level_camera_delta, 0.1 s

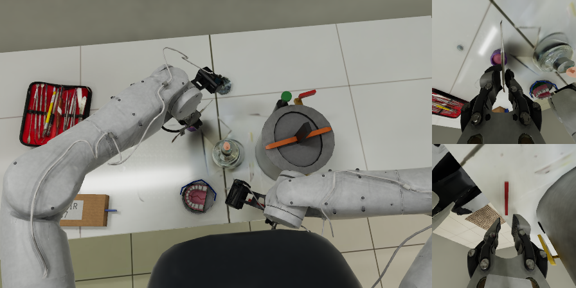R 151 942 72, 0 100 1, 39 -1 92, 24. L -68 913 311, 9 99 9, 72 0 -70, 5. Camera 993, 0 97 26, 100 0 0

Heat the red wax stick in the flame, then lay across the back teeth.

R500500500500500500501 L498508506496500505495
